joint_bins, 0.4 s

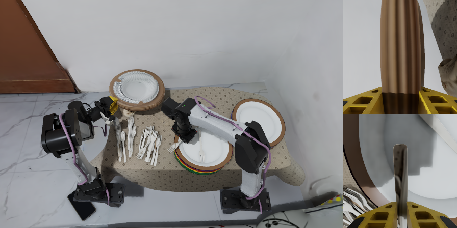R joints 51 110 91 -72 3 95, 231 -36 115, 4 -5 -100, -69 -72 1, 8. L joints 20 104 30 63 66 99, 381 288 138, 69 -72 -8, -7 4 -100, 29. Camera -159 19 965, 51 1 -86, 5 -100 2

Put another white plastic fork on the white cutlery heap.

144 155 160 127 129 124 5 128 128 128 128 128 128 0
